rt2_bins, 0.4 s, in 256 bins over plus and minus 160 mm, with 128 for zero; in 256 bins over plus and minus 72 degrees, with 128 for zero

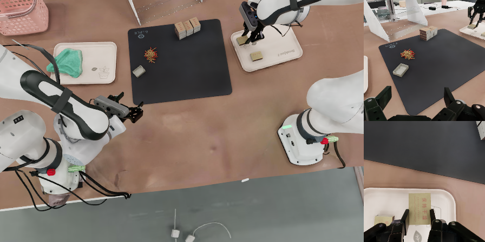R 448 -355 62, -6 26 -96, 97 23 0, 37. L 190 175 121, 72 -47 -51, -55 -84 0, 88. Camera -163 3 1040, 25 -2 -97, -11 -99 -1

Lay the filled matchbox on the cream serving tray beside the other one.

0 139 96 108 128 128 123 148 128 128 128 128 128 128 0
